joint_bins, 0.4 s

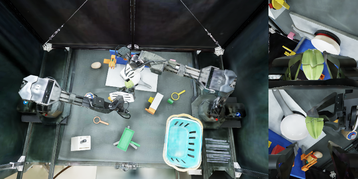R joints -21 16 -14 5 71 27, 150 11 201, 3 28 -96, -68 71 19, 61. L joints -6 16 24 73 48 29, 114 6 115, 68 -45 -58, 15 86 -48, 44. Camera -192 -20 1043, 30 0 -95, 3 -100 1

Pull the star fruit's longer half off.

131 125 127 129 140 114 255 126 133 124 133 133 123 0
